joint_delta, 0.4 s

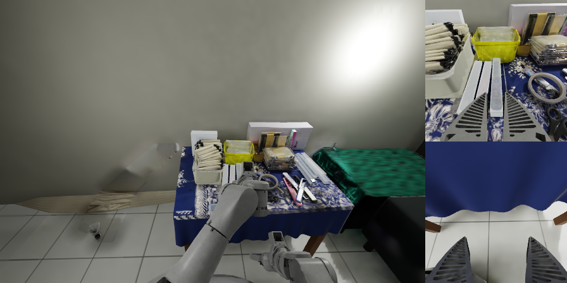R joints -68 1 0 -102 0 -55 1, 417 -217 -217, 49 2 -87, 0 -100 -3, 119. L joints 38 -14 37 -92 -29 51 53, 601 -114 55, 76 -6 -64, -9 -100 -1, 33. Base. Camera 41 26 633, 85 -1 -53, -2 -100 0

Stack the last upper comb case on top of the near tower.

L498501501525503478486499 B500500500
